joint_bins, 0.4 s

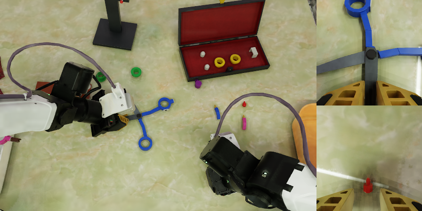R joints 52 64 25 -39 10 36, 136 -180 17, 26 6 -96, 24 -97 1, 27. L joints -27 102 43 0 34 42, 287 66 15, 15 -69 -71, -98 -22 1, 12. Camera 2 3 707, 42 -4 -91, -2 -100 4

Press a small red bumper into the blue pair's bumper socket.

125 129 128 129 127 125 77 128 128 128 128 128 128 0
